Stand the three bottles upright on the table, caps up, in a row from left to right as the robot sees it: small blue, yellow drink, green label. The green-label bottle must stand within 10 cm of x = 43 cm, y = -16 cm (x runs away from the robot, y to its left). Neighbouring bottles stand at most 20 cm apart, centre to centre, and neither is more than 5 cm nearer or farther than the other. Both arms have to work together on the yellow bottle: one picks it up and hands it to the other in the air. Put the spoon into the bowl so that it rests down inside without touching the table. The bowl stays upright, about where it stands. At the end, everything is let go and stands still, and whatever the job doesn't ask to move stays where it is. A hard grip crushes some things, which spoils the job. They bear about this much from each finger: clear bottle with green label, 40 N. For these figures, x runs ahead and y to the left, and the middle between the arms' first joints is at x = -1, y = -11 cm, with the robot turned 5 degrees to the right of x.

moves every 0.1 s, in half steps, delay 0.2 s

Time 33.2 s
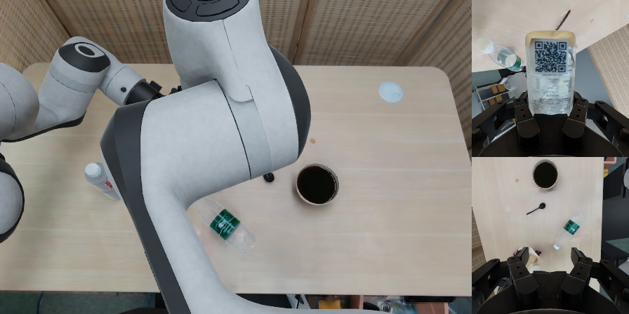C570 R492632307501600504488504401068e536556194 L472676329582525449557462573057e410587268

R352494587493512499500 L450454479449458489490
R366506583493510499500 L457454474454462490490
R380518579493508499500 L462454470458466491490
R411532561493506499500 L471458470465472491490
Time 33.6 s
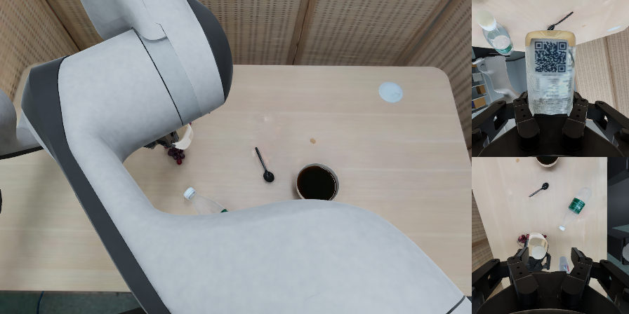C570 R470629317500600503483503401068e532557212 L465673330593510465536480591057e404586265

R436542548493506499500 L478460471470478493490
R463536531494504498500 L485464474478484495490
R480526520 L491468477484488494490
R488510511 L494472482490494497490
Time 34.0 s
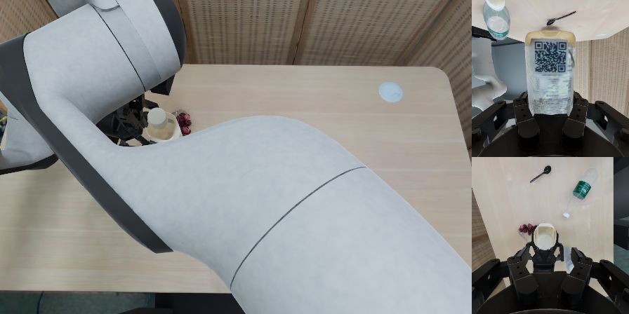C570 R457634325499600501481501402068e529561227 L460671328598503478522495597057e402582262

R492500506 L497474485493496496490
R493496505 L498476487494498498490
R493498502 L498478490
R494500500 L498480490
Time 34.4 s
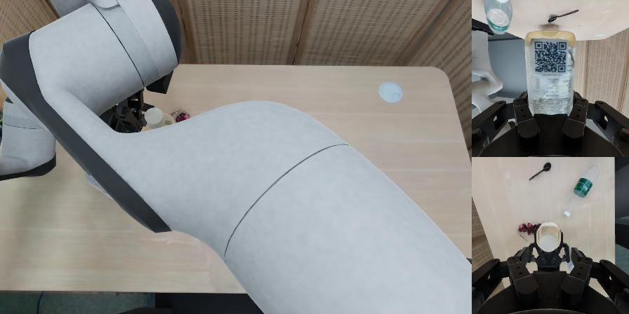C570 R456636327499600500481499402068e528563230 L459669327598501481519499598057e402580260

R494502500 L498480490
R496502502 L498482490
L498484493
L498488496
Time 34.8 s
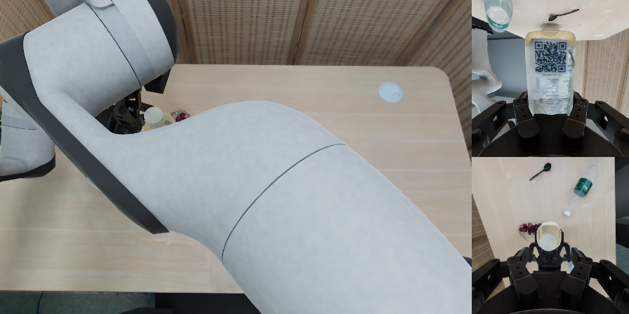C570 R455636326500600500480500402068e528563231 L459669327598501482518500598057e402579259

L500494497
hold
hold
hold
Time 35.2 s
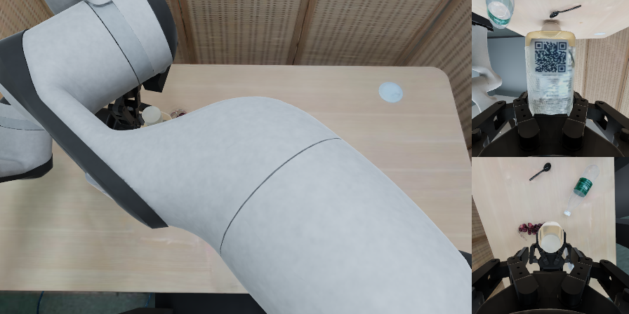C570 R455636327500600499480500402068e527563232 L459666326598500482518500598057e402578258

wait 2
R505516497
R508532494
R508548494
R507562495
R504558501
R505550504
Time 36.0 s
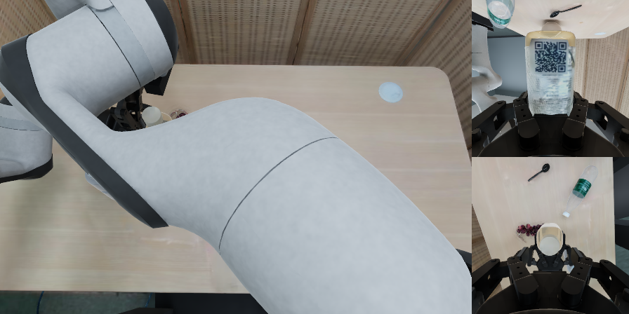C570 R456639326501600498480498402068e527564232 L459667326598500482518501598057e402578258

R503534505505500504500
R503522505506502502500
R506514505506502502500
R506510505506502502500
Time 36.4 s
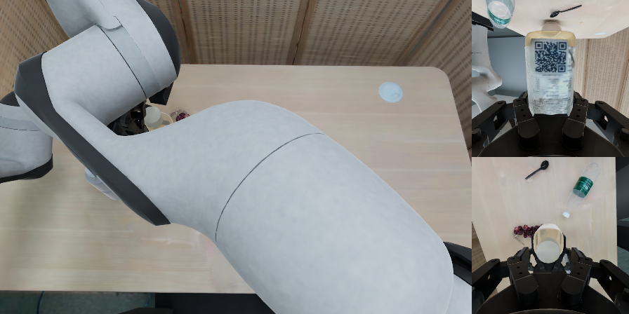C570 R455646326501600497480498402068e527564233 L459667326598500482518501598057e402578258

R506508505506500502460
R506508505506500502460
R505508504505500504460
R506506502503500503460
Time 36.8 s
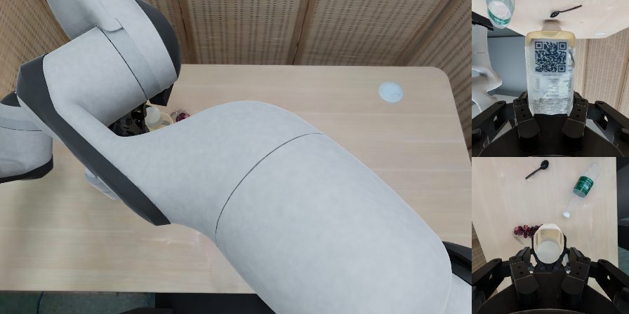C570 R455646326501600498480498402060e527564233 L459667326598500482518501598057e402578258

R508502499503500503460
R507498498502500501462
R507496498502500501464
R505496497500500500464
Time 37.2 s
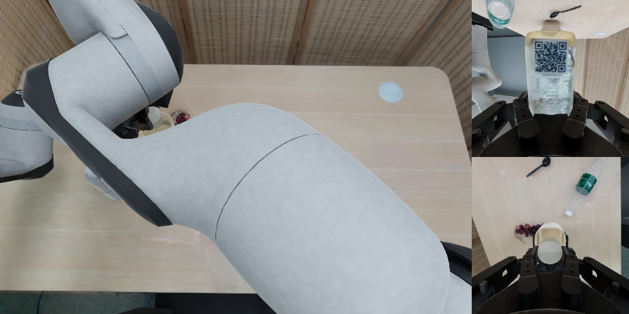C570 R455647327500600499480499402035e527564233 L459667326598500482518501598057e402578258

R505498497500500500464
R503498497 L496500499
R503498497 L496500499
L494500500
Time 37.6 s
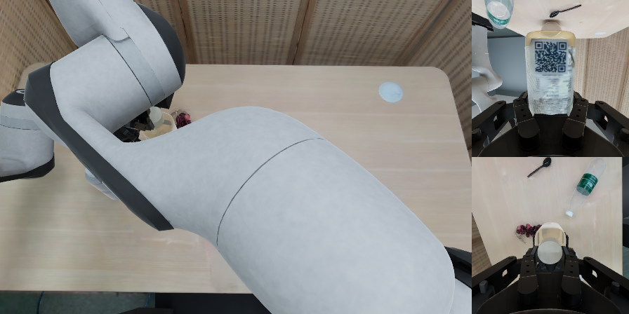C570 R456647327500600500480500402035e528564232 L460667326598500482518500598057e402578258

L494500500
L494500500
L494502500
L494502500
L494502500
L494502500
L494502500
L494502500
L494502500
L497500500500500500522
L500500500500500500522
L500500500500500500528
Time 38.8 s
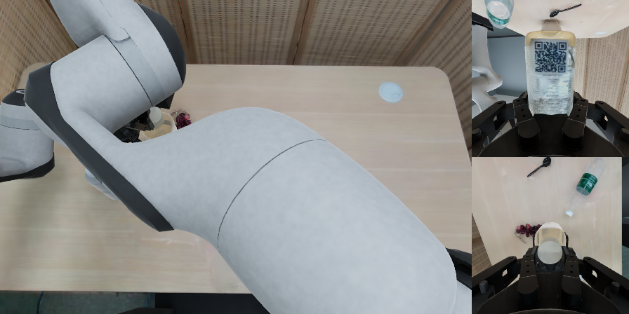C570 R456647326500600500480500402035e528563232 L460667326598500482518500598058e402578258

R500496500 L503506500500500503520
R492488504 L510512498499500504511
R486484504 L514516496
R486484504 L515516495
